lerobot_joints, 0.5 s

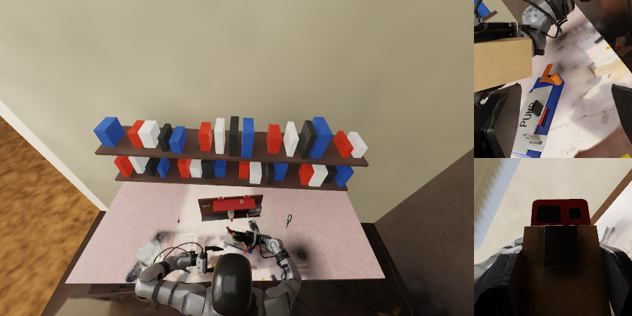R joints -41 -35 29 12 92 42 54, 263 15 145, 2 95 30, 54 24 -80, 54. L joints -39 92 -76 -13 -23 -60 -10, 170 68 103, 13 -99 -11, -85 -5 -52, 71. Camera -69 12 1021, 70 1 -72, 4 -100 3
{"right_j1.pos": -41.0, "right_j2.pos": -35.1, "right_j3.pos": 28.9, "right_j4.pos": 12.2, "right_j5.pos": 91.6, "right_j6.pos": 41.8, "right_j7.pos": 54.1, "right_grip.pos": 68, "left_j1.pos": -39.3, "left_j2.pos": 91.6, "left_j3.pos": -76.0, "left_j4.pos": -12.8, "left_j5.pos": -23.1, "left_j6.pos": -59.7, "left_j7.pos": -9.6, "left_grip.pos": 89}

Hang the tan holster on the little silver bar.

{"right_j1.pos": -41.0, "right_j2.pos": -34.9, "right_j3.pos": 28.7, "right_j4.pos": 12.3, "right_j5.pos": 91.4, "right_j6.pos": 42.0, "right_j7.pos": 54.0, "right_grip.pos": 52, "left_j1.pos": -36.5, "left_j2.pos": 88.3, "left_j3.pos": -80.5, "left_j4.pos": -15.3, "left_j5.pos": -34.3, "left_j6.pos": -58.7, "left_j7.pos": -10.6, "left_grip.pos": 90}
